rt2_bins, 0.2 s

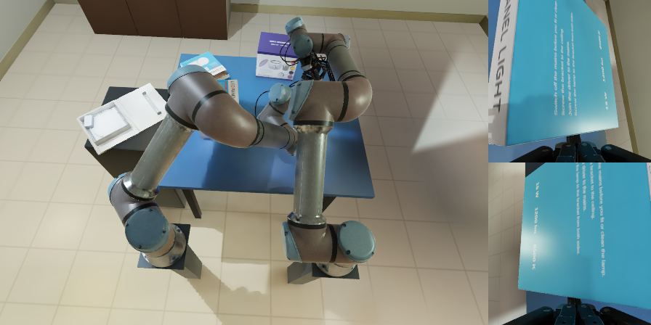R 771 -310 92, -22 -55 -81, 8 81 -57, 0. L 568 -293 88, 23 -70 -68, -8 -71 70, 0. Camera -189 28 986, 49 1 -87, 5 -100 2

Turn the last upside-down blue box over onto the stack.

0 127 130 131 134 129 123 254 128 134 131 135 128 123 255
